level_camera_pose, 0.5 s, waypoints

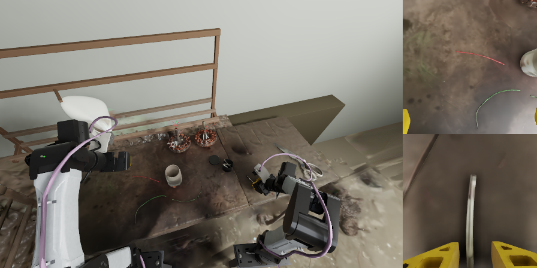R 280 799 356, -38 80 46, 77 -1 64, 23. L -324 509 305, -4 87 49, 100 1 7, 94. Camera 817, 0 76 65, 100 0 0
R570700339462580546577499564023 L419627326496587549600501507094

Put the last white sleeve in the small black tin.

R570702338463582543577500564023
